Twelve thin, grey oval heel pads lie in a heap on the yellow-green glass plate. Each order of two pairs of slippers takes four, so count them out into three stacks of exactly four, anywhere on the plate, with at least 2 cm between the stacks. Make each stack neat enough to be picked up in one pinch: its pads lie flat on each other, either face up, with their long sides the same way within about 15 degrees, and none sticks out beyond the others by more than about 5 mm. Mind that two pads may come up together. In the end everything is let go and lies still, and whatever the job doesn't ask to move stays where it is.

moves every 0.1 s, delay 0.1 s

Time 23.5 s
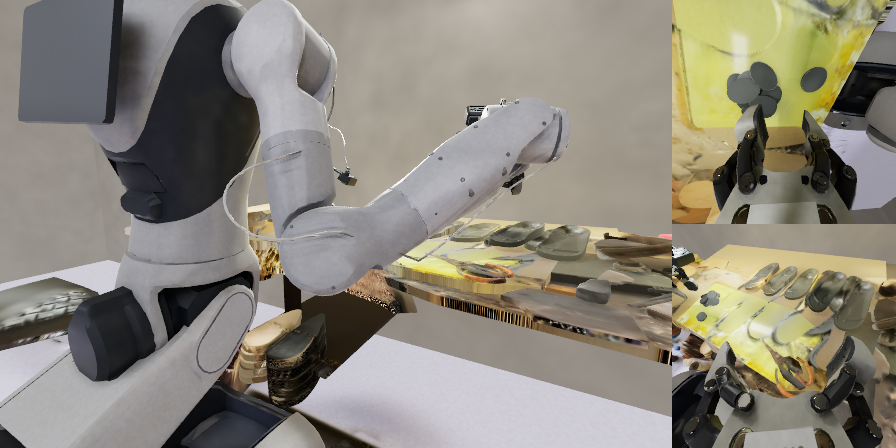C510 R574510432517532593598506480127e495529357 L489545519523594476464485408048e411444513

L496500531492494494500e486523509
L499509525492495494500e491530507
L502515518491495493500
L501518517493495495500
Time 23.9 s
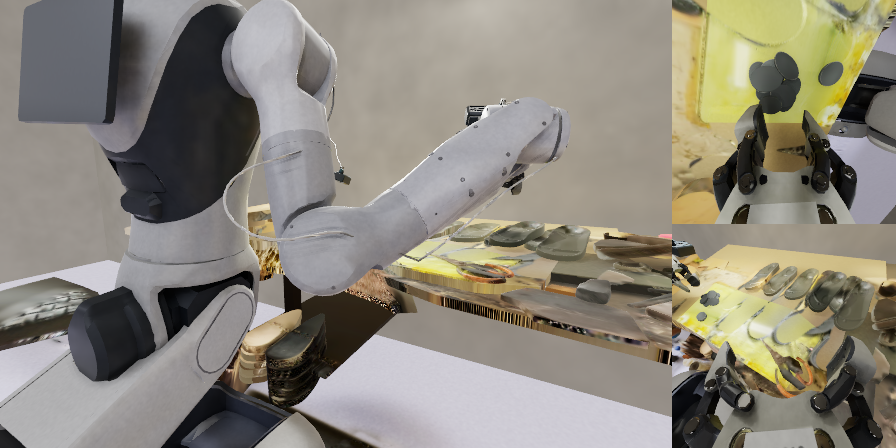C510 R574510432517532593598506480127e495529357 L488547529532589468468478408048e408452515

L501512512495497497500
L503510503498499498500
L504511498
L503511496
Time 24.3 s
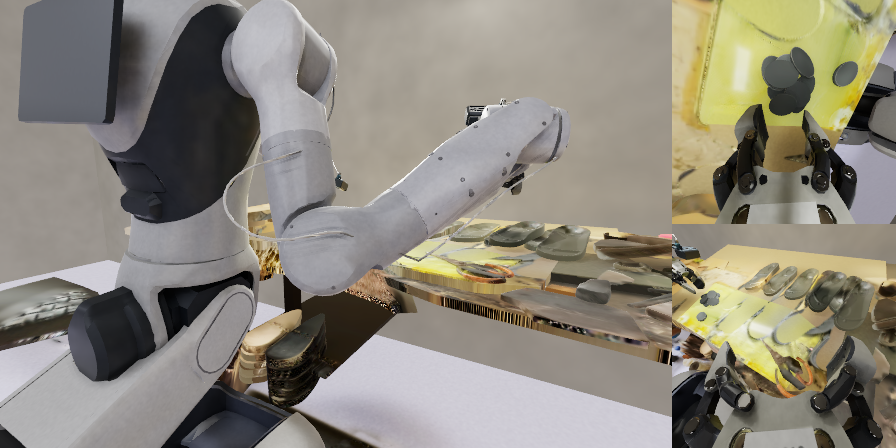C510 R574510432517532593598506480127e495529357 L489552533537586464470475408048e409460514

L502507498
L502506499e499510499
L502506499e499510499
L503506498
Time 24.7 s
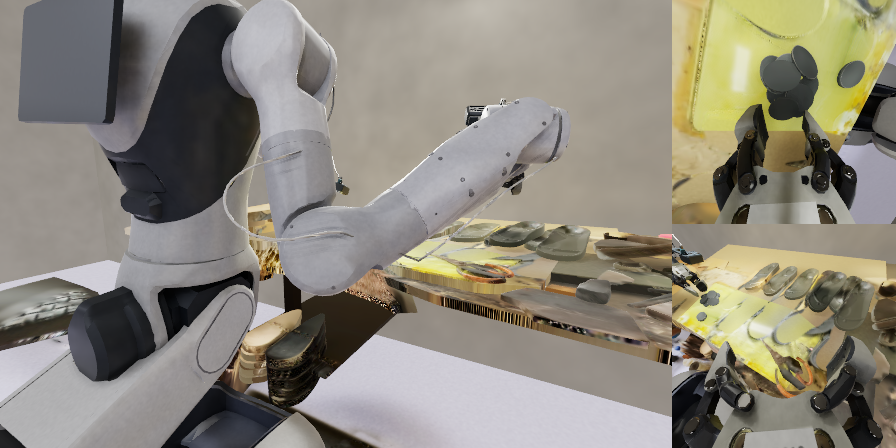C510 R574510432517532593598506480127e495529357 L489555532537586465470475408048e409463514

L501505500
L502504497
L502504497
L502503498
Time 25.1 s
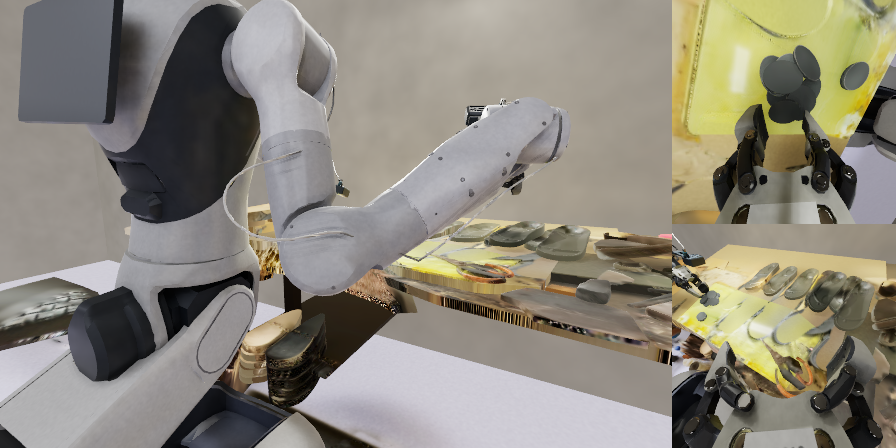C510 R574510432517532593598506480127e495529357 L490557532537586465471475408048e410465513

L501501499
hold
hold
L501500499499500500475
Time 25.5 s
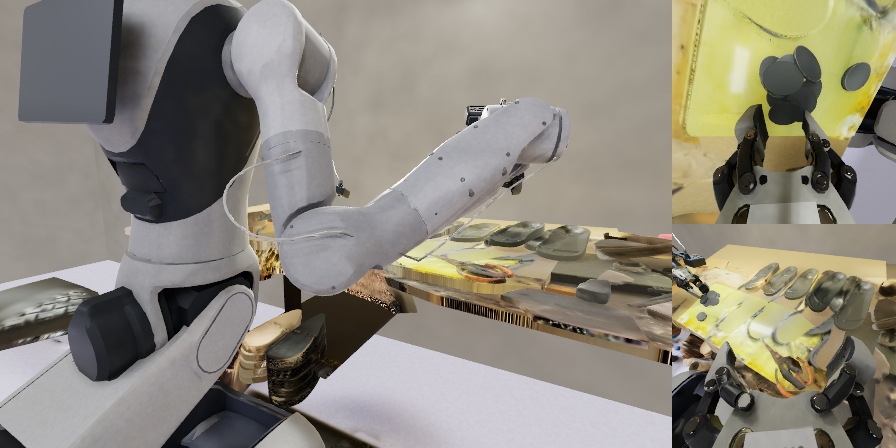C510 R574510432517532593598506480127e495529357 L490557532537586465471475408048e410466513

L501500499499500500475
L500501499500500500484
L500501499500500500485
L500500499500500500486
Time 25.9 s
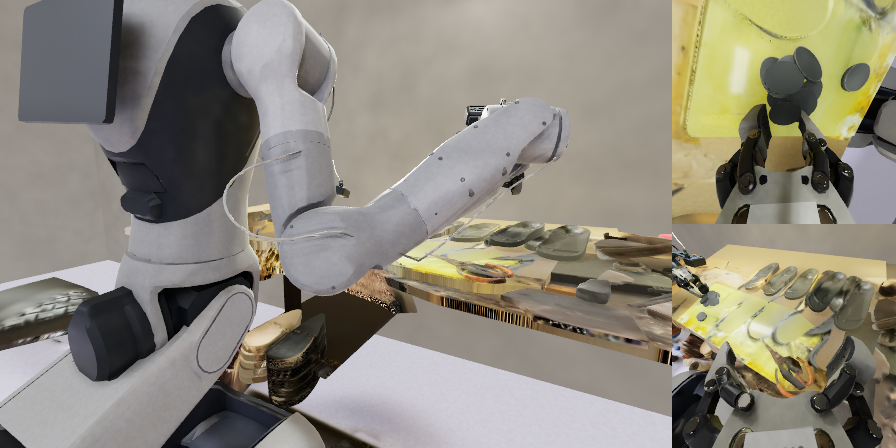C510 R574510432517532593598506480127e495529357 L490557532537586464470474408039e410466513

L500500499500500500486
L498495500
L497489502
L494478499504502502490
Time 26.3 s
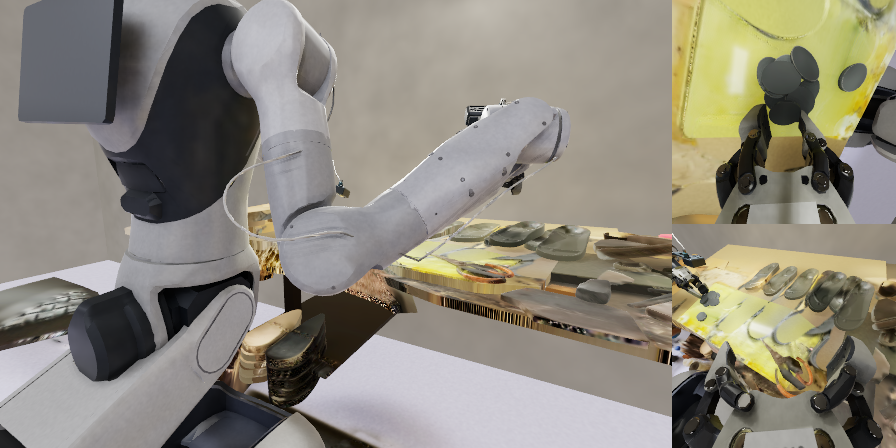C510 R574510432517532593598506480127e495529357 L490557531537586464470474408038e409464514

L492471494508504504490
L490471486510506505490
L489475482511507506490e484469505
L489477480511508506490e487473503
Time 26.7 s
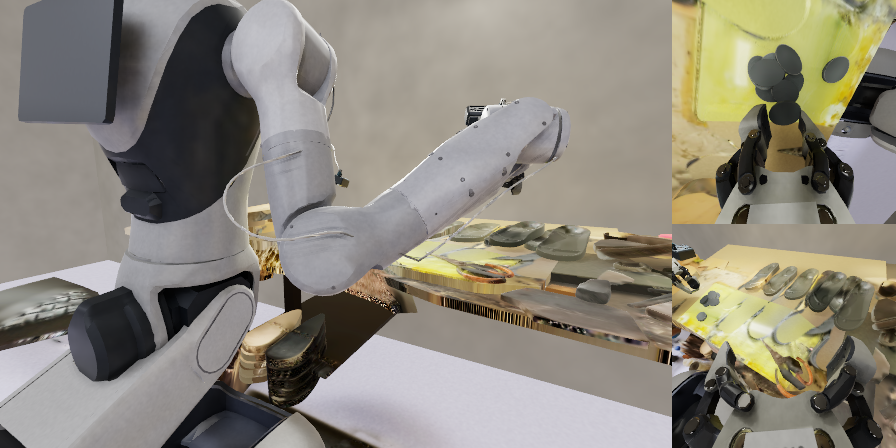C510 R574510432517532593598506480127e495529357 L486547528529592472467482407038e404452516

L493475478510508504490
L495484488507505503490
L498494498502502501490
L499499503
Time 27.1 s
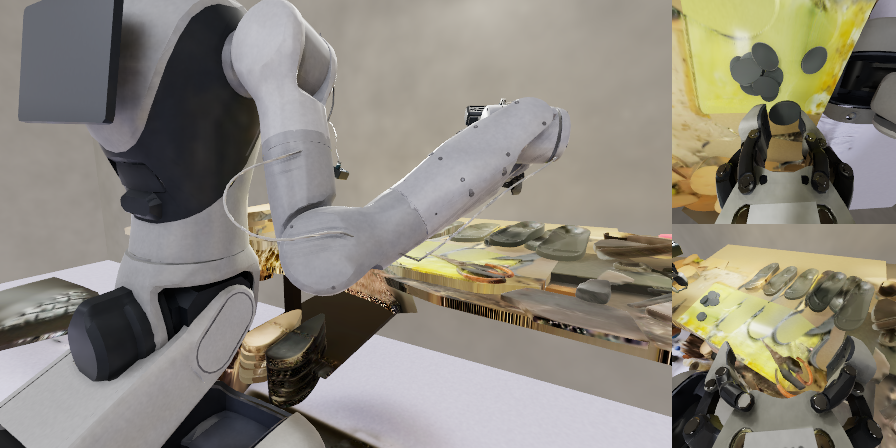C510 R574510432517532593598506480127e495529357 L483540521522596480459490409038e401444516

L499500502
hold
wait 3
L505505490506504502490
L509511477512508505490
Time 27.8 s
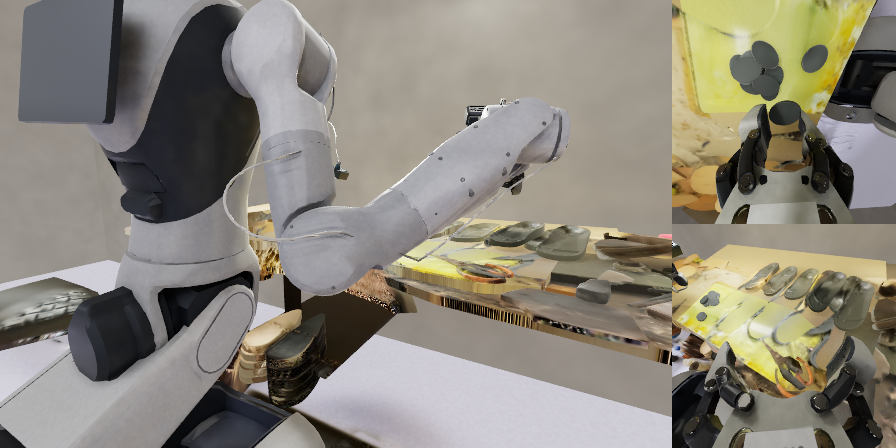C510 R574510432517532593598506480127e495529357 L483541521521596482459492409038e403443516

L512513464512511506490
L511513466512511506490
L510513471512510506490
L509512474511509505490
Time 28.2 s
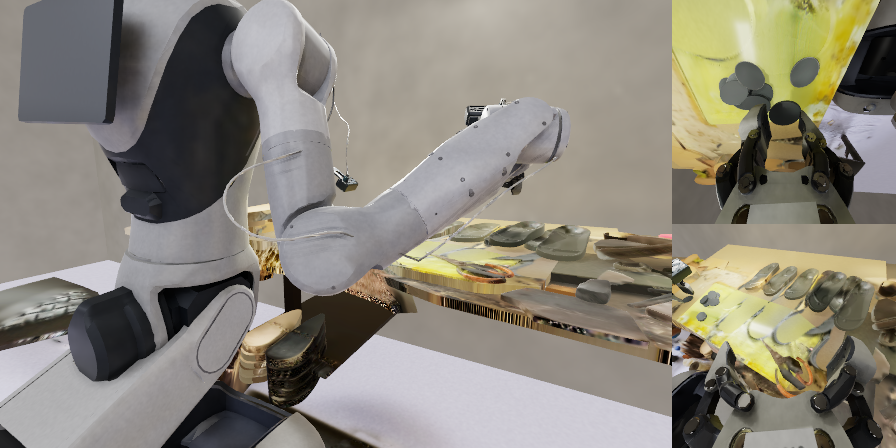C510 R574510432517532593598506480127e495529357 L488546510512599498448505415038e412442512

L507509480508507504490e519507490
L504511487505505503490e513510493
L504513490503503502490
L502512493503503502490
